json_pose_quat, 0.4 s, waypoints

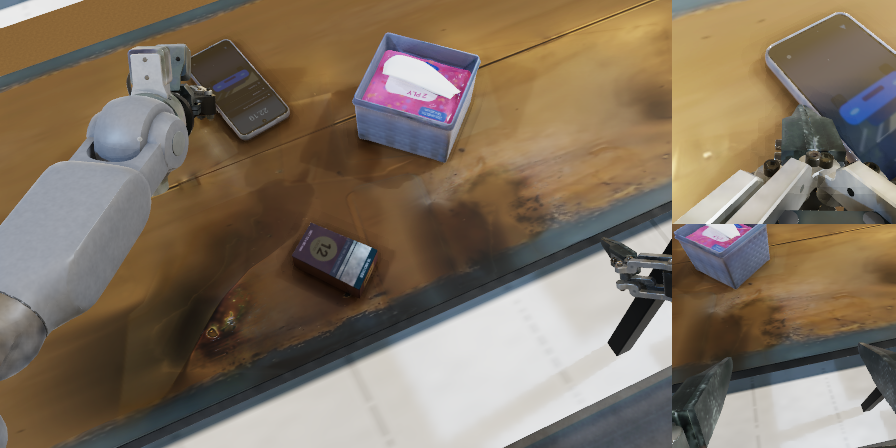R 548 -275 166, 74 27 -61, 34 -94 0, 85. L 875 247 8, 79 0 -62, 0 -100 0, 0. Camera 131 -10 868, 52 5 -85, 3 -100 -5
{"right": {"position": [0.548, -0.275, 0.166], "rotation": [0.079, -0.884, -0.156, -0.434], "gripper": 0.085}, "left": {"position": [0.875, 0.247, 0.008], "rotation": [0.001, -0.900, -0.001, -0.437], "gripper": 0.000}}

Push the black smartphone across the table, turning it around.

{"right": {"position": [0.548, -0.274, 0.165], "gripper": 0.086}, "left": {"position": [0.885, 0.242, 0.010], "rotation": [0.003, -0.900, -0.003, -0.435]}}
